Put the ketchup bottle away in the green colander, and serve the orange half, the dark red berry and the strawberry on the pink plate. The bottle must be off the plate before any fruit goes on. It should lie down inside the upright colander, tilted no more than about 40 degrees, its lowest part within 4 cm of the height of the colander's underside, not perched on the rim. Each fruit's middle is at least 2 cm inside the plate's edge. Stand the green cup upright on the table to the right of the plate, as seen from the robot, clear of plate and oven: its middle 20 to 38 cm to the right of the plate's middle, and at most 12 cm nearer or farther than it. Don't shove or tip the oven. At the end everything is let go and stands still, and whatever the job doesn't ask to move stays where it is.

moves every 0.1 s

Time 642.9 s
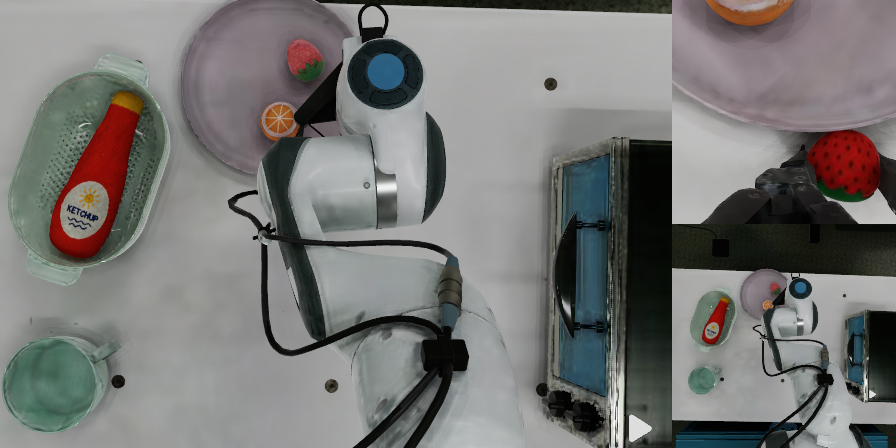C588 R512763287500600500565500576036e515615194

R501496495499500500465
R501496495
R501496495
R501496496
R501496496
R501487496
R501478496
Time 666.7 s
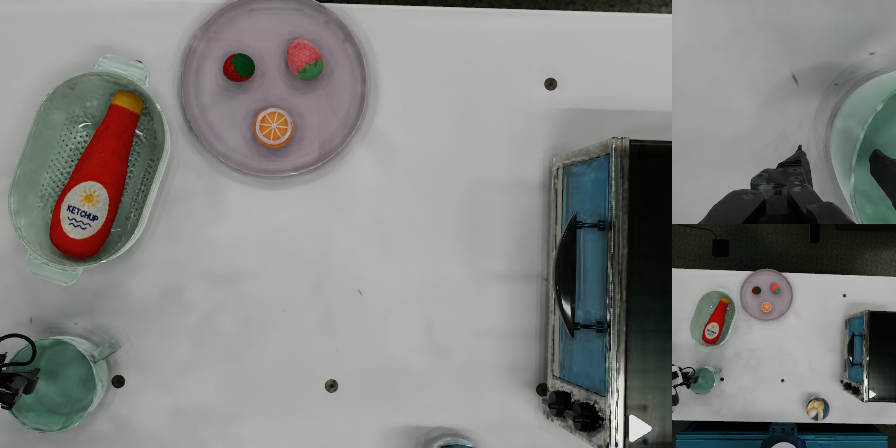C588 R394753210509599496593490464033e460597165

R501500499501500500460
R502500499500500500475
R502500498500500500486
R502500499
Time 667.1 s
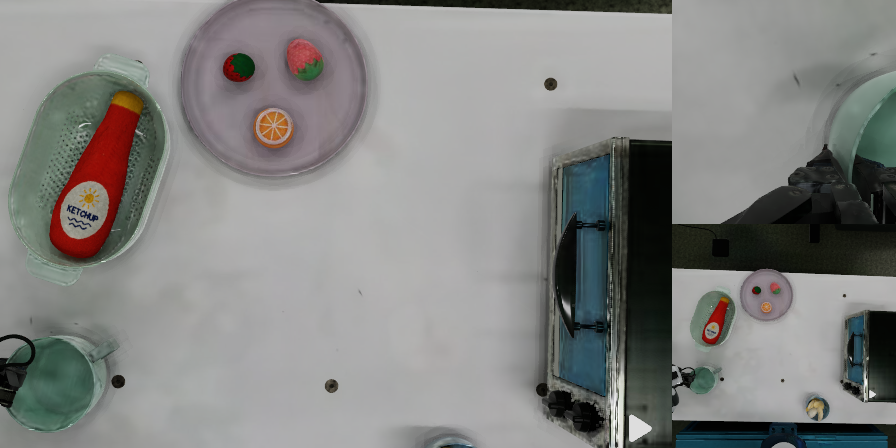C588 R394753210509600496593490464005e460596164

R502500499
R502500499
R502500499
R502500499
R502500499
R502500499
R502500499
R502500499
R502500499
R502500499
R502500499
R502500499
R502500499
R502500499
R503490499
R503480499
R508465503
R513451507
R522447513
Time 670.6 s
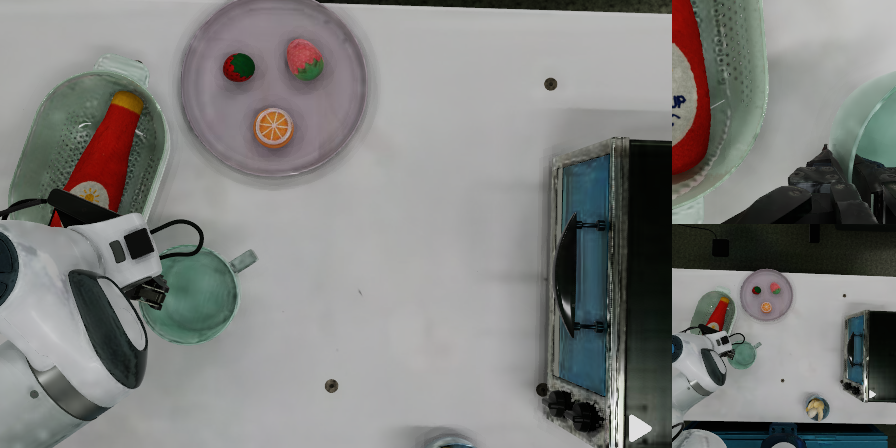C588 R444738242512599497592487463005e482586165

R530489526498498504496
R529489528499499504496
R527489530499499504496
R527490531499499504496
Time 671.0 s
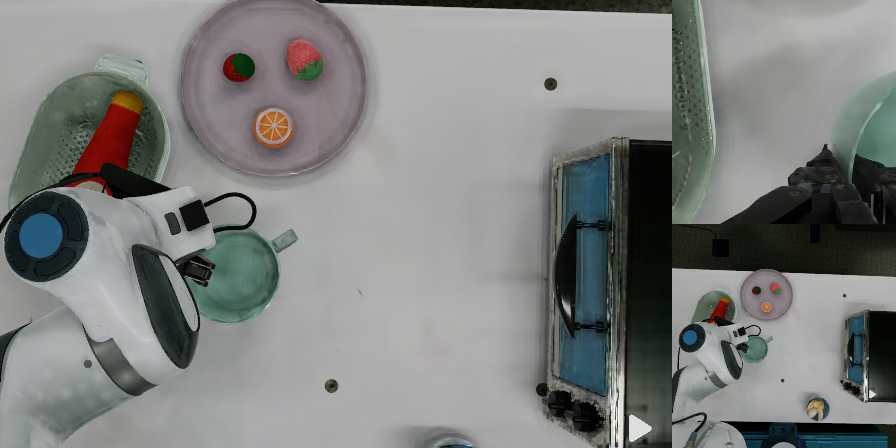C588 R457737248512599497592487463005e485586166

R527491533499498504496
R526493533498498504496
R526494534498498504496
R527496534498498504496
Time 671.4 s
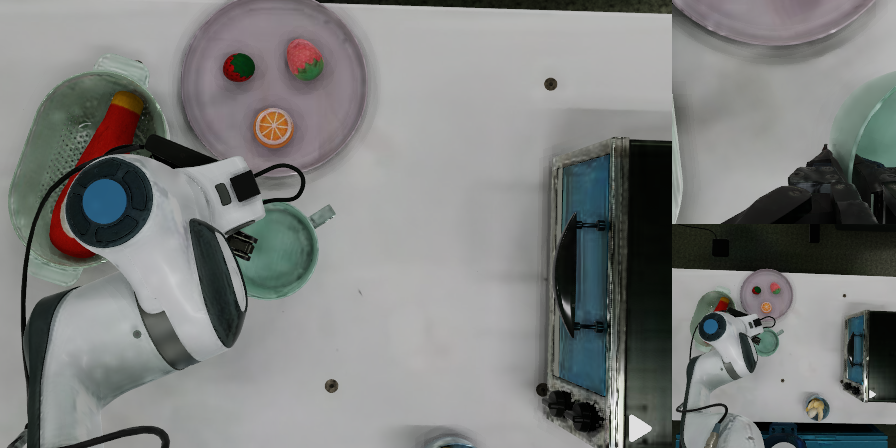C588 R469735256512599498592488463005e489586168

R527498534497498503496
R528498534497499503496
R528498535497499503496
R527498535497499504496
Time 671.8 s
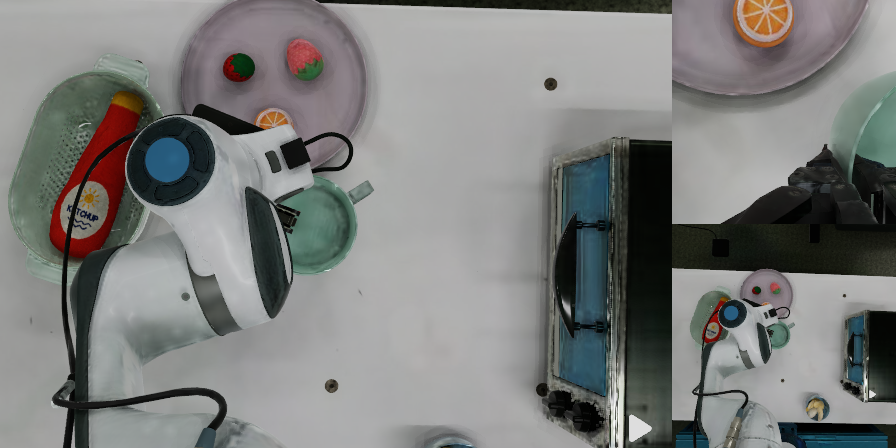C588 R481735264513599498592488463005e492588172

R527498535497498504496
R528497536497498504496
R528497536498498504496
R528497537498498504496
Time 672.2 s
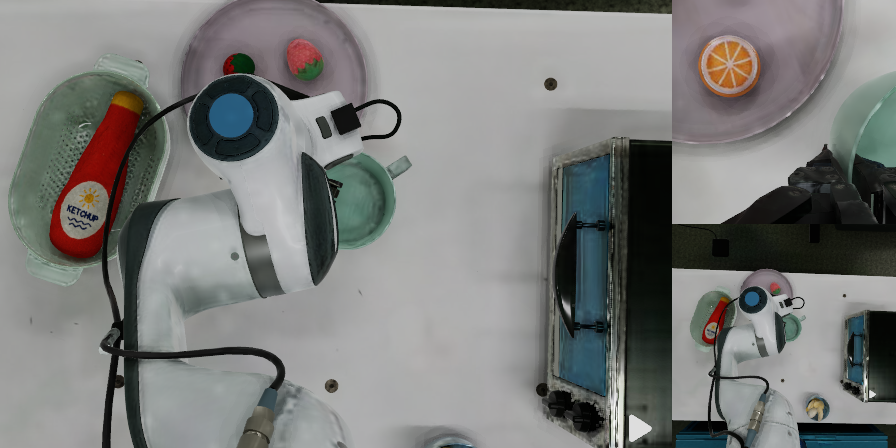C588 R493735271513599498592487463005e495592176

R528498537498498504496
R528498536498498504496
R528498537498498505496
R529498537498498505496
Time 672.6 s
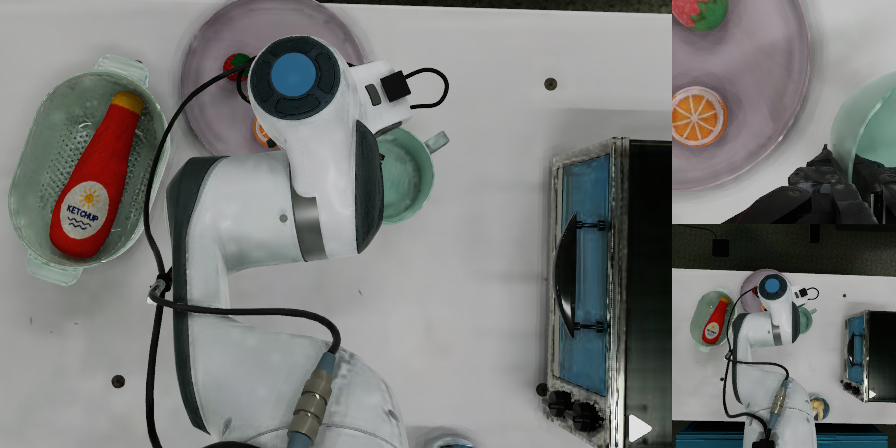C588 R505735279513599498592487463005e499595180

R528498537498498505496
R529498538498498504496
R529499538498498505496
R527499538498498505496
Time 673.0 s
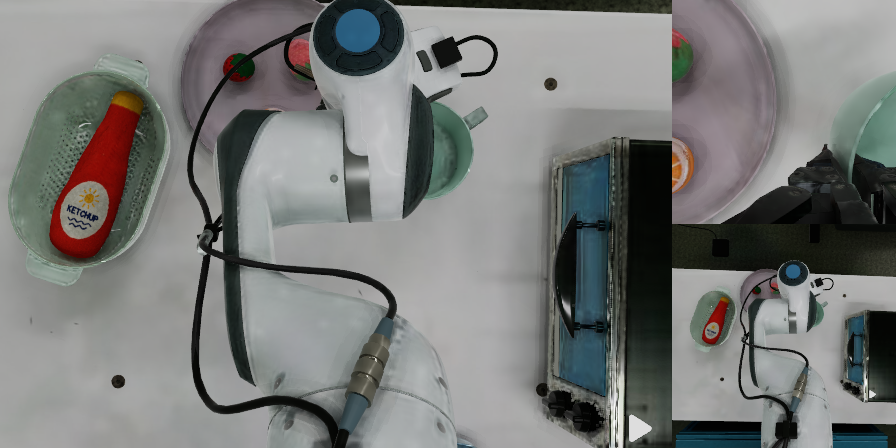C588 R515735286513599497592486463005e502600184

R528502538498498505496
R528504539499498505496
R527510538499498505495
R526515537499498505496
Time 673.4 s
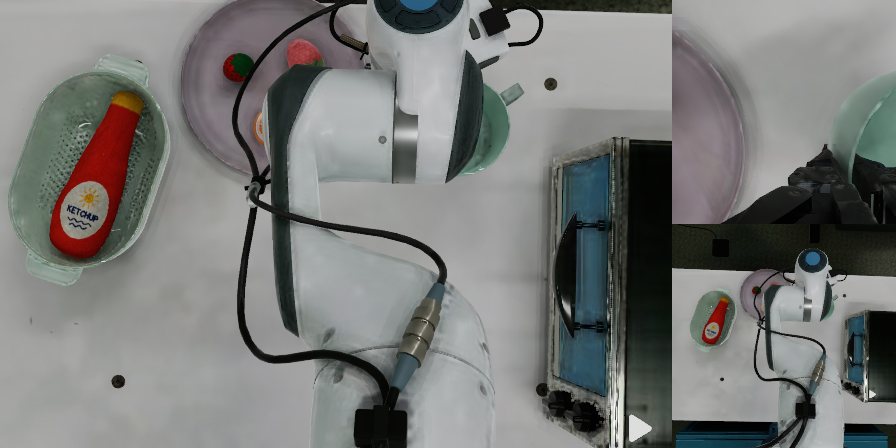C588 R528736294514599496592486463005e507608190

R519523532499498505496
R511527528499498505496
R504526523499498505496
R497517518499498505496
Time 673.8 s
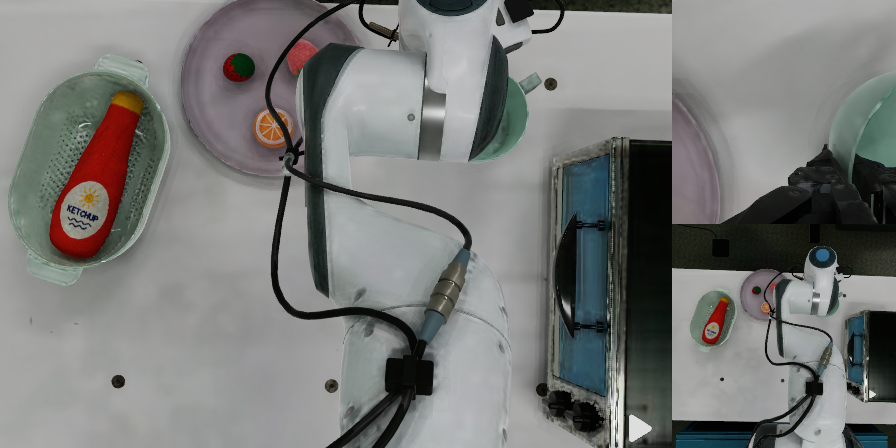C588 R535744299514599496592486462005e510617195

R494513515500498505496
R492509512500498506496
R492508510500498506496
R492508510500498505496
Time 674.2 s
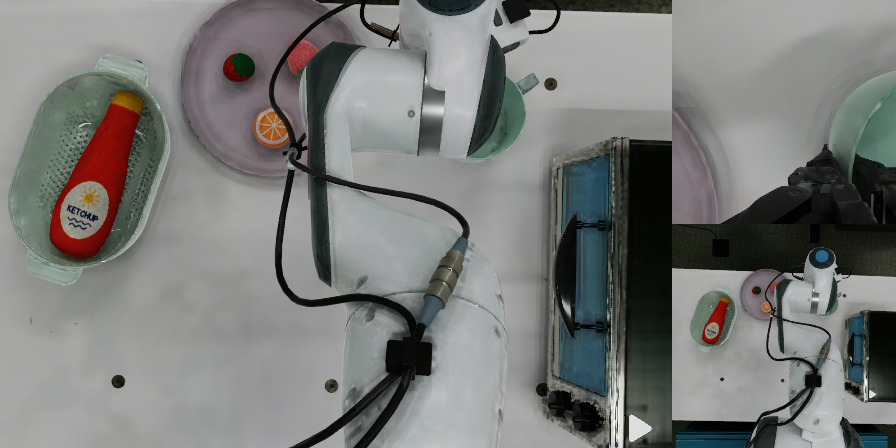C588 R536749300514599495592486462005e510621197

R493508511500497505496
R492508511501497505496
R492508512501498505496
R493508512501498505496
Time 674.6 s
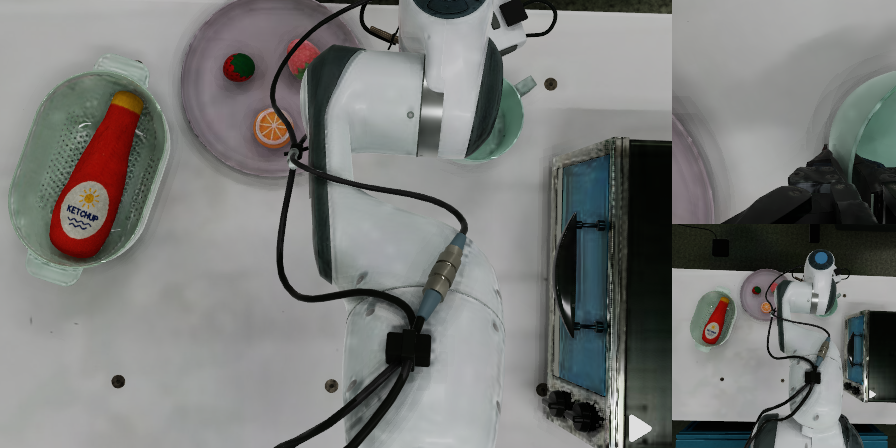C588 R536752300513599495592486463005e510623198

R493505512501498505496
R493503513501498505496
R493500513501498505496
R492499512501498505496
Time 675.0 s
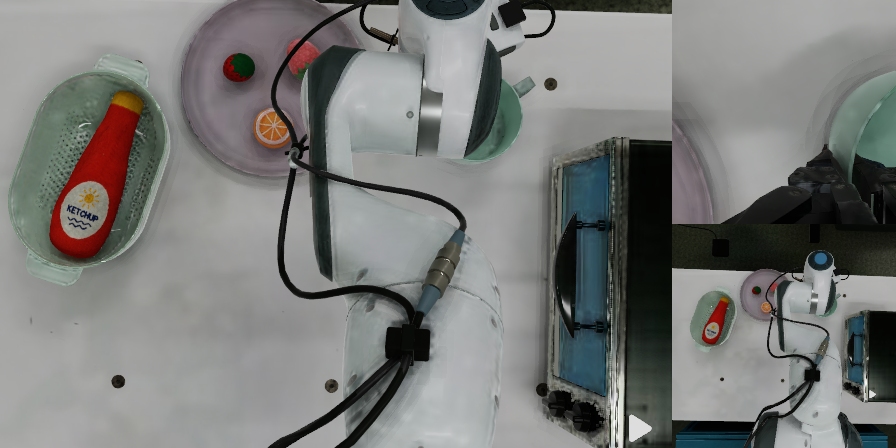C588 R536753300513599495592485463005e511624198

R492498512501498505496
R492498511501498505496
R494498509501498504496
R496499506500499503496
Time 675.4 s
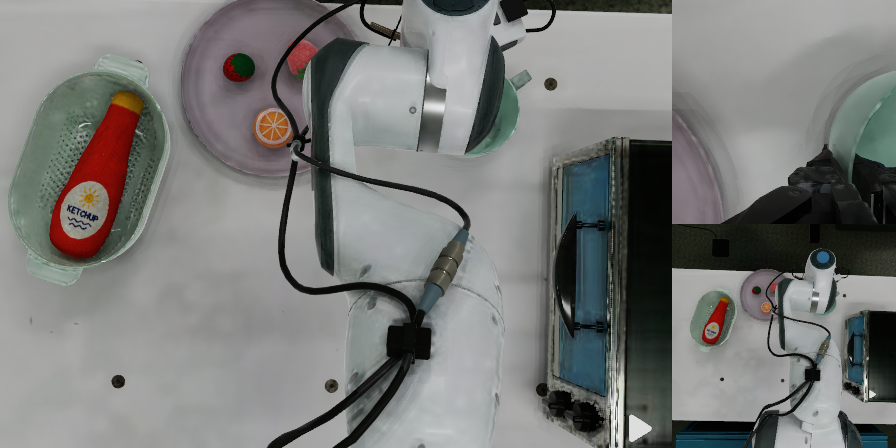C588 R534753302511599496593489464005e511625198

R497499503
R497499501
R498499500
R498499499
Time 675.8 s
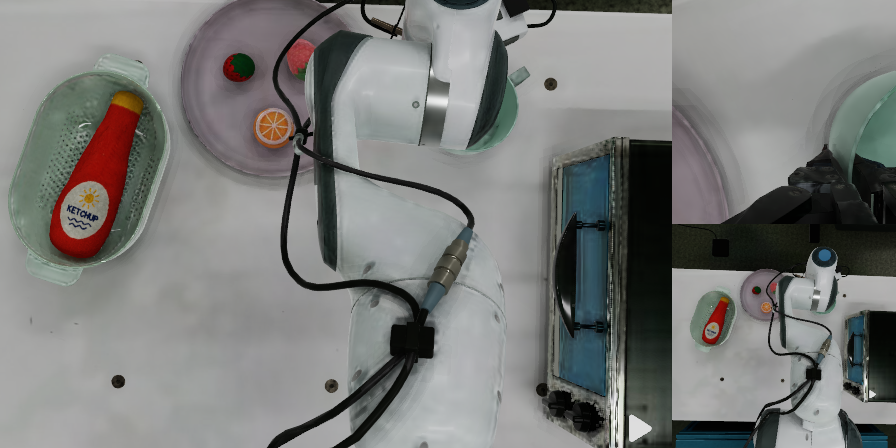C588 R534753303509599496593490464005e511627199

hold
hold
hold
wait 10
R500499498500500500536
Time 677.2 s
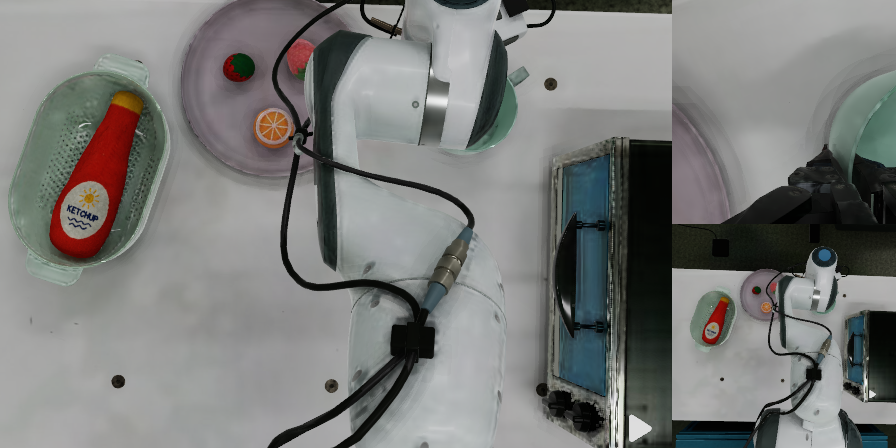C588 R534753303509599496593490464005e511627199

R500499498500500500536
R500499498500500500535
R500500498500500500524
R500500498500500500512
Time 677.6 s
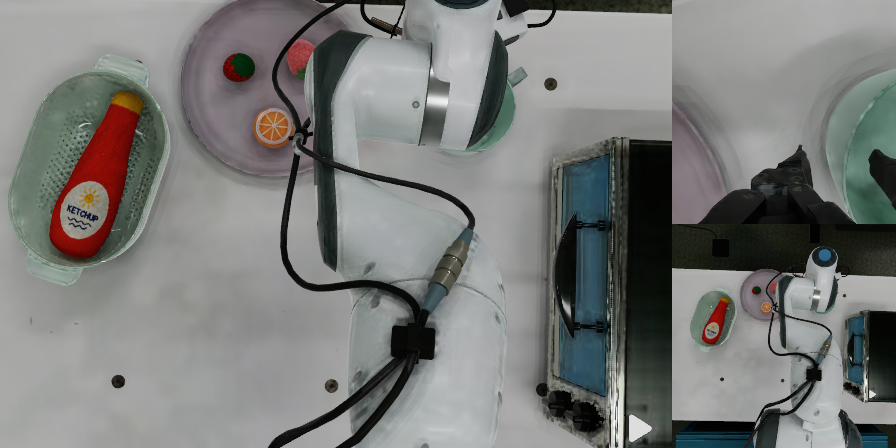C588 R534752303509599496593490464040e511626199

hold
hold
hold
hold
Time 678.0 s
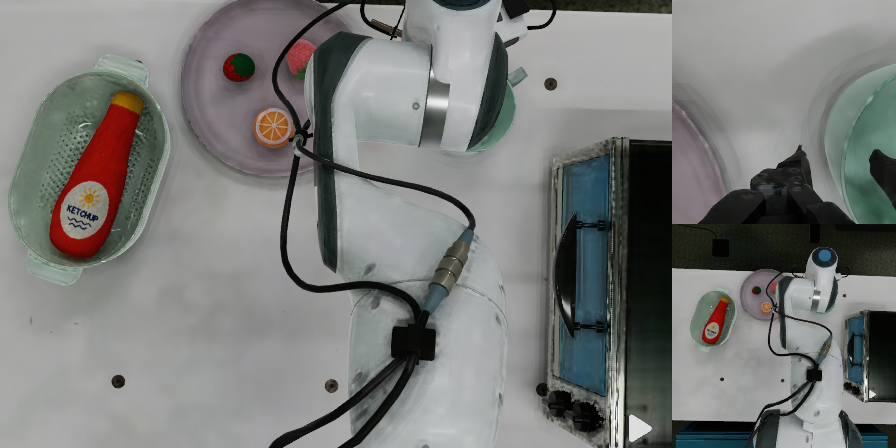C588 R534752302509599495593490464040e511625198

R500501502
R500501502
R500501502
R498480503
R497459503
R495439503500500500540
R493427500499500500540
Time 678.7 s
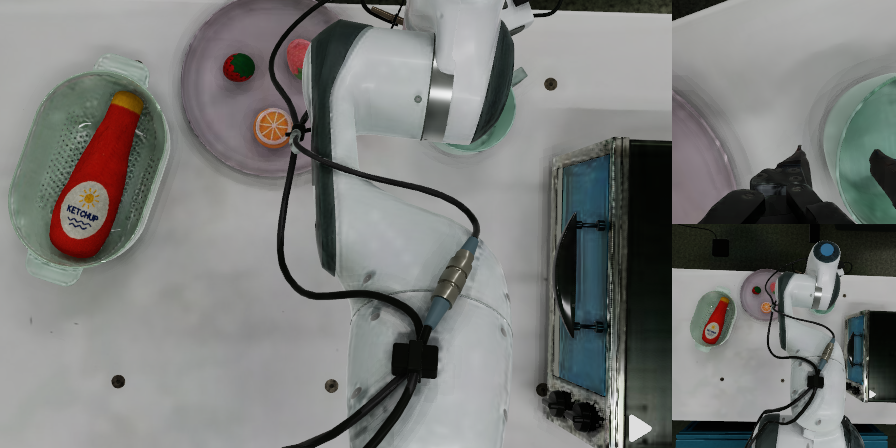C588 R533742305509600497593491464046e511622197

R494444497498500500540
R496468495498500500531
R498491495498500499519
R500505495498500499507
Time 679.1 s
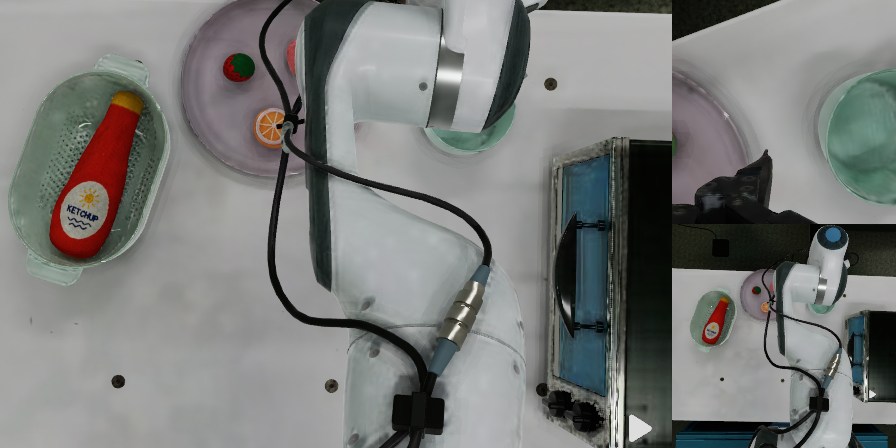C588 R532730304508600497593491464084e510615194

R500508496
R500506498
R501503501
R501502502
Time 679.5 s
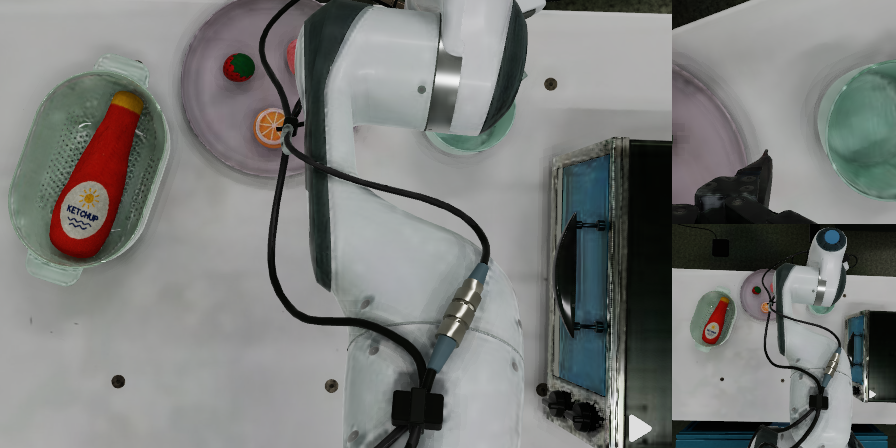C588 R531731303508600496593491464084e510615194

R501501502
R502500503
R503499503
R504499503
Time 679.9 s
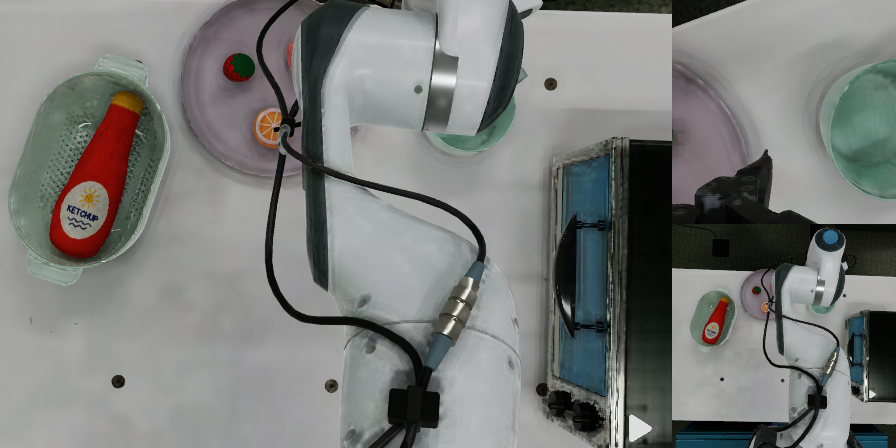C588 R531732303508600496593491465084e510615194

R504499503
R503500502
hold
hold
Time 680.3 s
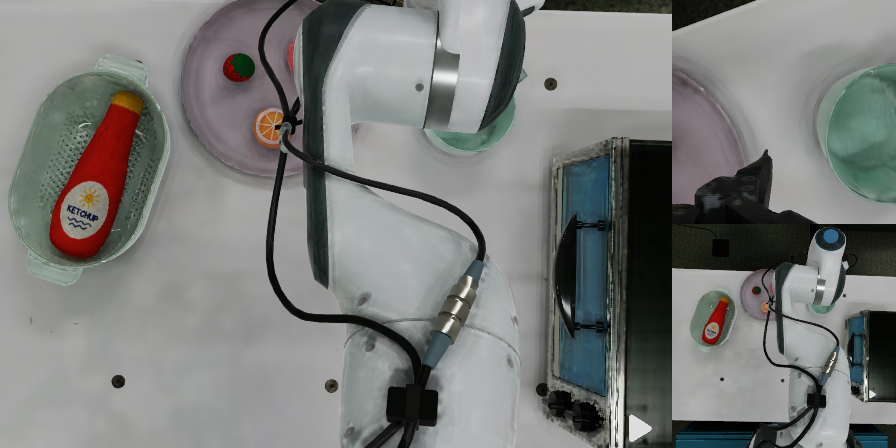C588 R532732304509600496593490465084e510616195

hold
hold
hold
hold
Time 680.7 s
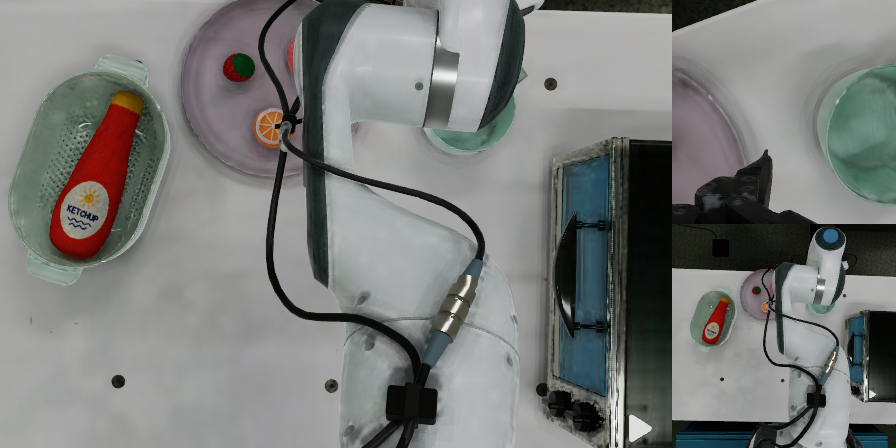C588 R532732304509600496593490465084e510616195

hold
hold
hold
hold
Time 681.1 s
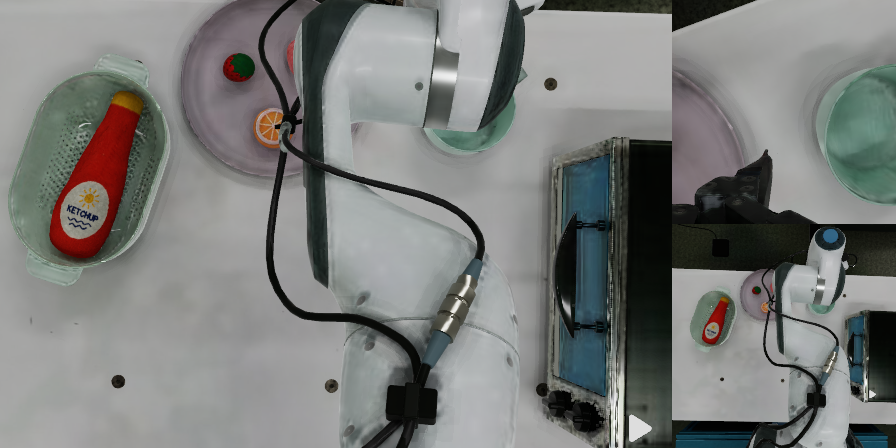C588 R532732304509599496593490464084e510616195

hold
hold
hold
hold
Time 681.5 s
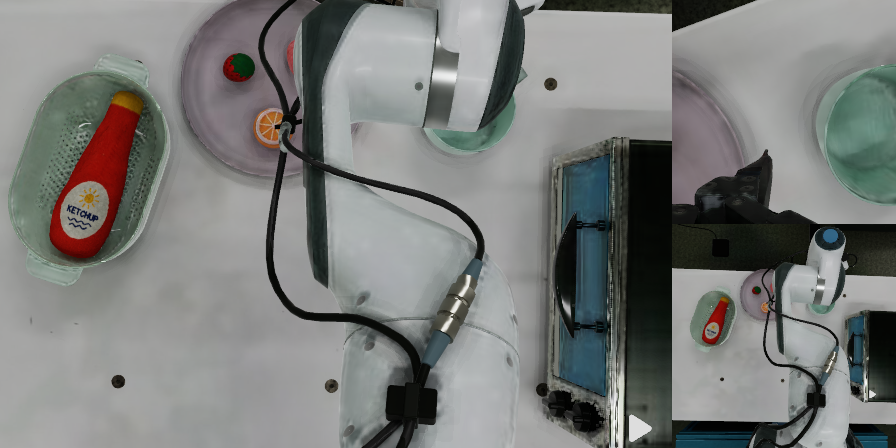C588 R532732304509599496593490464084e510616195

hold
hold
hold
hold
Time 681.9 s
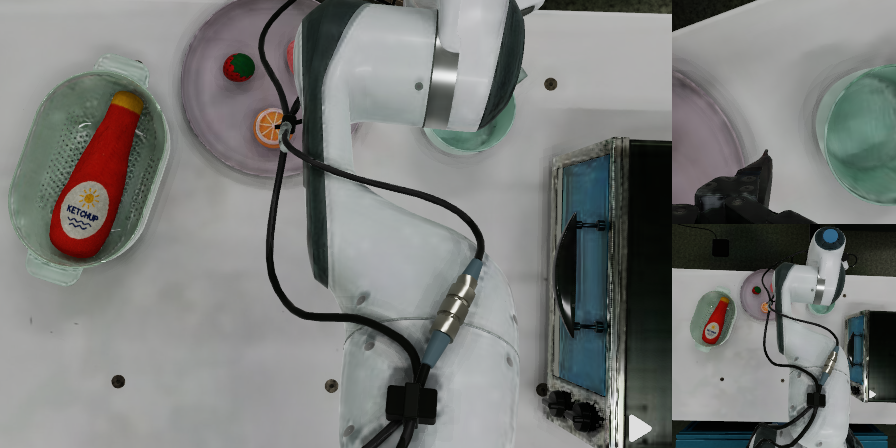C588 R532732304509599496593490464084e510616195

done
